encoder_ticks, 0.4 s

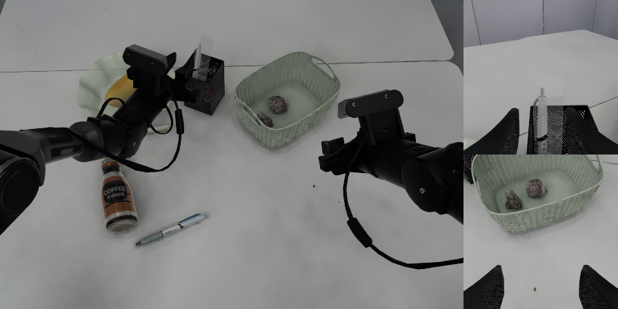R joints 18 81 -44 -3 15 3, 352 -194 178, 66 20 -73, 29 -96 0, 53. L joints -21 126 -72 5 -43 -2, 552 90 152, 90 -40 -15, -41 -91 -1, 32. Camera 22 -14 695, 51 0 -86, 1 -100 0
2252,2972,1543,2015,2217,2083,53,1807,3483,1227,2104,1561,2030,32

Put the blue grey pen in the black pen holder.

2252,2972,1543,2015,2217,2083,54,1766,3349,1321,2096,1803,2094,33
